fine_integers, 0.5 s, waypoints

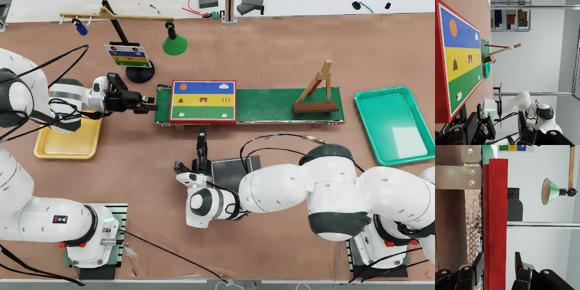R 335 111 106, 100 -4 1, -1 1 100, 44. L 414 288 197, -9 -100 0, 0 0 100, 55. Camera -39 29 1042, 32 3 -95, -1 -100 -3
33475,11128,10567,12156,11768,11786,4412,41361,28813,19711,15697,-726,-667,5504

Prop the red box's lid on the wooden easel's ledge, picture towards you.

33926,11365,9996,12191,11817,11855,4441,41359,28813,19710,15697,-734,-673,5467
